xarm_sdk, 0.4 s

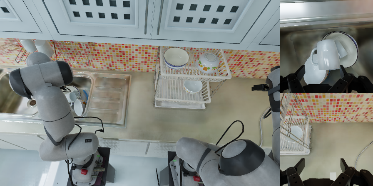R 348 -655 394, 48 -1 -88, -1 -100 0, 88. L 452 600 14, 13 -17 -98, 99 -6 15, 88. Camera -156 -5 1109, 52 1 -85, 5 -100 2
right.set_servo_cartesian([348.3, -655.1, 393.6, -179.9, -28.8, -0.8])
right.set_gripper_position(846)
left.set_servo_cartesian([452.2, 599.8, 13.6, 171.5, 9.1, 85.3])
left.set_gripper_position(848)

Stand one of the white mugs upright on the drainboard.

left.set_servo_cartesian([467.8, 613.2, -9.7, 173.4, 13.3, 95.1])
